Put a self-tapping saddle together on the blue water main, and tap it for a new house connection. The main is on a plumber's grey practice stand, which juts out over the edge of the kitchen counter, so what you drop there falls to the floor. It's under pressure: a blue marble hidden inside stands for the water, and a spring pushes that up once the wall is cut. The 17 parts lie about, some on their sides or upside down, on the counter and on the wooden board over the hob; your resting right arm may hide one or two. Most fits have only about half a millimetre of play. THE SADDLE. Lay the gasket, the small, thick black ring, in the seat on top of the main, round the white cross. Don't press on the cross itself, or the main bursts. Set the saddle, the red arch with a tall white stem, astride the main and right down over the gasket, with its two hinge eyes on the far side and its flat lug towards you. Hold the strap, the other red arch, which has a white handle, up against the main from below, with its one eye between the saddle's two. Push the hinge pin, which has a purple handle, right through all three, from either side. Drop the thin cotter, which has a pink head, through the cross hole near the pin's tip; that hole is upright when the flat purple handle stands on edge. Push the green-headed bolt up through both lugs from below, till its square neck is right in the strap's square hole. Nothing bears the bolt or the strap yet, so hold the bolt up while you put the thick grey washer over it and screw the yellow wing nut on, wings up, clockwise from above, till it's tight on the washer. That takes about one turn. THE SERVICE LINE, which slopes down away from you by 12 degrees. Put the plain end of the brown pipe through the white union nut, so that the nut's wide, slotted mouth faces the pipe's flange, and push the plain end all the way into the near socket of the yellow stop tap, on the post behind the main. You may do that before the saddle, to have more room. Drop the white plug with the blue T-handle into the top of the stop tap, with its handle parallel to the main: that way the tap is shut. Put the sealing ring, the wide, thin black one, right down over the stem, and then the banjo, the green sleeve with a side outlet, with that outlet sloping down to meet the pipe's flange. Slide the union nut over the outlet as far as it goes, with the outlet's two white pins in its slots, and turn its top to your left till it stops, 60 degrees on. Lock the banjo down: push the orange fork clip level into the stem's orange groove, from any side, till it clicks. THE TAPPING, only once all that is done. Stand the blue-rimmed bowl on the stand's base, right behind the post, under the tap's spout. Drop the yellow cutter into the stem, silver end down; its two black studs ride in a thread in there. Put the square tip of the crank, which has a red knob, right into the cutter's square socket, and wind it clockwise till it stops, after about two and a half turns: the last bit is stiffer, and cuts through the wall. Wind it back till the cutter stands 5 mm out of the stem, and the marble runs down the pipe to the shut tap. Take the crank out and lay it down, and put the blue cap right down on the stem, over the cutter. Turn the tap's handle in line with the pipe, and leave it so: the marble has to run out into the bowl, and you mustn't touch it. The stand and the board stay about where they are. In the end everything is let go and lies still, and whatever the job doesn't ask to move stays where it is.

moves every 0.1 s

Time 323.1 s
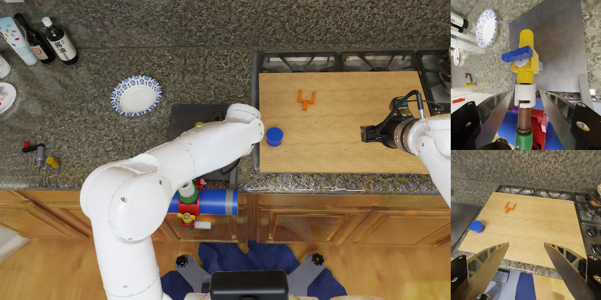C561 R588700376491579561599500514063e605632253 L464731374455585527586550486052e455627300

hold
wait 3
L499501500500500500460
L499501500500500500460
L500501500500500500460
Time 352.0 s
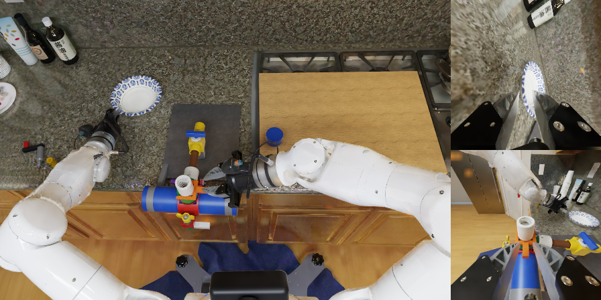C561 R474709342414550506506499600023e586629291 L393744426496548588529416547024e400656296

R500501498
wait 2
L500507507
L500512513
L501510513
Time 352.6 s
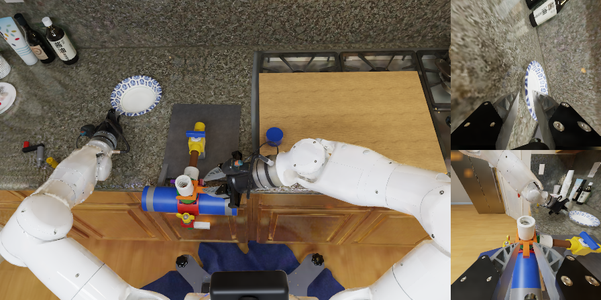C561 R474710341414550506506499600023e586629291 L393748428496548588529417547024e401659298

L500506511
L500506510
L501505509
L501503509
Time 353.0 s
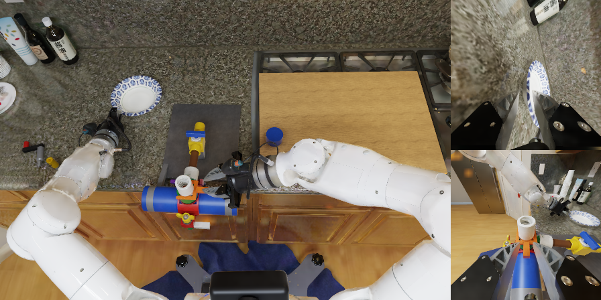C561 R474710341414550505506499600023e586629291 L392750431496548588529417547024e403662302

L501501506
L500501505
L500501507
L501502508
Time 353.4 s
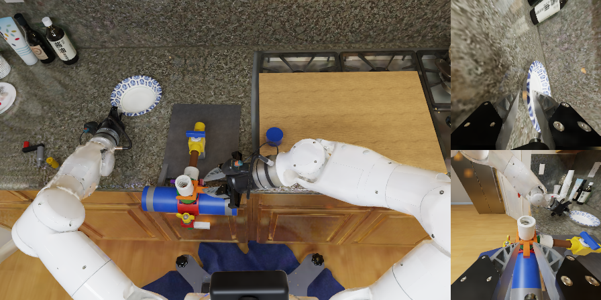C561 R474710341414550505506499600023e586629291 L392751434496548588529417547024e404663303

L501502507
L501501504
L501499502
L501499501
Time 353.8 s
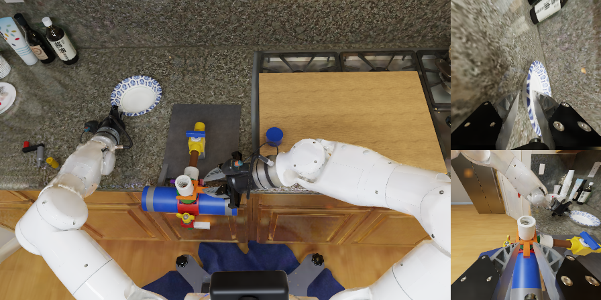C561 R474710341414550505506499600023e586629291 L392752435496548588529417547024e405664304

hold
L501499501
L501499501
L501499501
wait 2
L501500501499500500476
L500500501499500500476
L500499501500500500489
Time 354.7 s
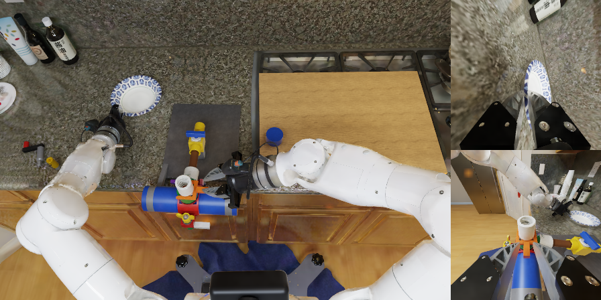C561 R474710341414550505506499600023e586629291 L393752435496548588529417547007e405664305

L499501499500500500494
L499501499500500500494
L499501499500500500494
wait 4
L500488500
L500475499
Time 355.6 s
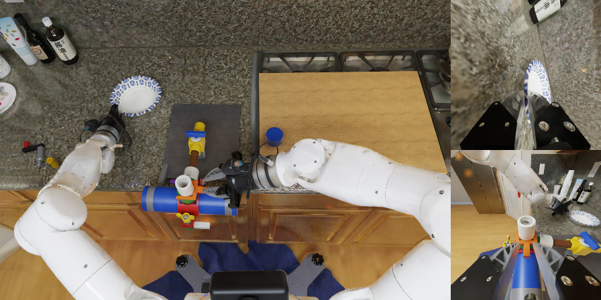C561 R474710341414550505506499600023e586629291 L393749435496549587529417547007e404663304

L504471497501504500494
L509479493500508500494
L512491486500511500494
L515495483500514500494
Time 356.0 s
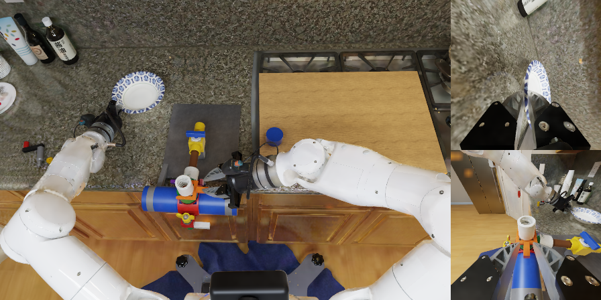C561 R474710341414550505506499600023e586629291 L398742431508548587535417542007e402658299

L516501480499516500494
L517499481500516500494
L515498482501516500494e504496502
L515498482501516499494e508496507
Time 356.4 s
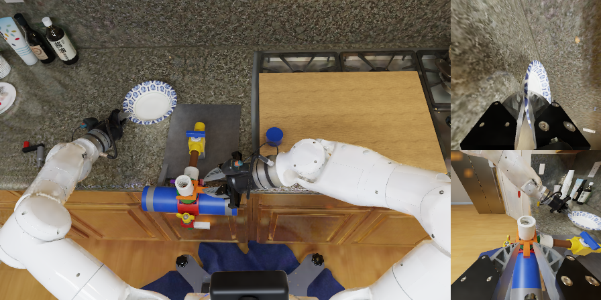C561 R474710341414550505506499600023e586629291 L407742423530547583544416532006e401658297

L512500483500515501494
L508502485499512501494
L508500489500510500494
L503499495501505500494e512497511
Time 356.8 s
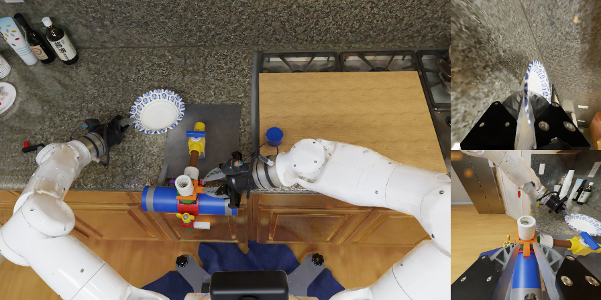C561 R474710341414550505506499600023e586629291 L411742417544547577548416524006e402658299

L502499496500504501494e516495514
L503502493499505502494
L501503493500504501494
L504501495500505500494
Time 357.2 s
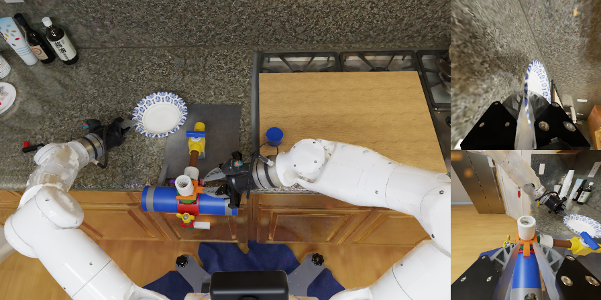C561 R474710341414550505506499600023e586629291 L414742415549548573550416521006e406657303

L504499496500505500494e513501513
L504498497501504500494e517499515
L501502495500504502494
L498504496
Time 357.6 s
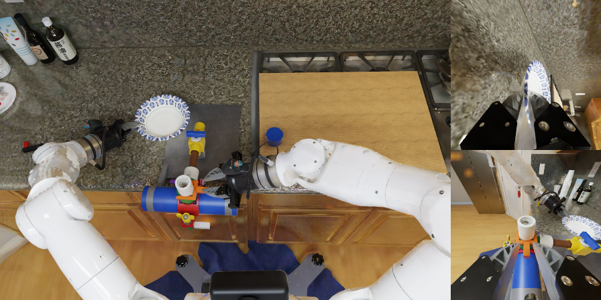C561 R474710341414550505506499600023e586629291 L415742413553547570551416518006e409658306

hold
hold
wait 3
L509505500
L519511499
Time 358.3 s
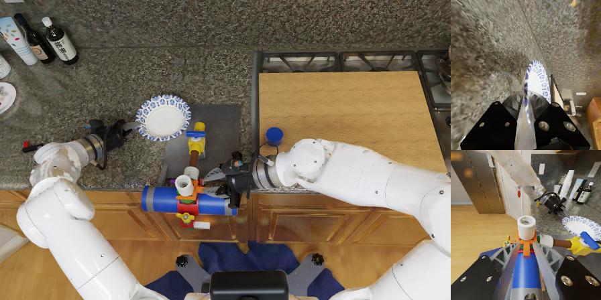C561 R474710341414550505506499600023e586629291 L417744413553548571552417517006e411658307

L526513497
L527510498e522495513
L528506498e527492514
L526508494
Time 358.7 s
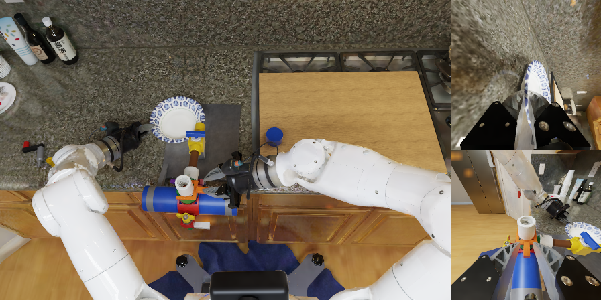C561 R474710341414550505506499600023e586629291 L428747413553547570552416517006e418655311

L525505494
L528500497
L529500497e523491507
L527500497e524492507
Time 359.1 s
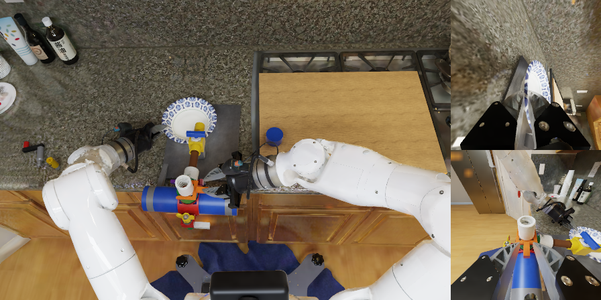C561 R474710341414550505506499600023e586629291 L439747412553547571552416517006e424651313

L516503496
L511502497
L512500499
L514500499
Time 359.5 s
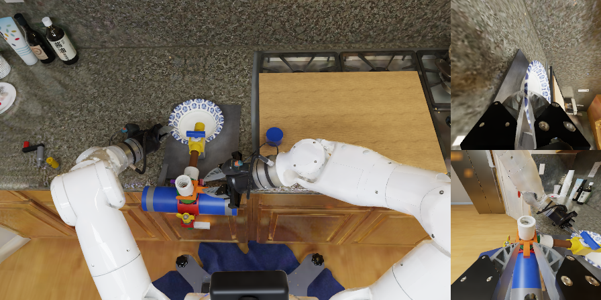C561 R474710341414550505506499600023e586629291 L444748412553548570552416517006e429650314

L511501499e511499503
L510500499e511499504
L507502498
L505502498
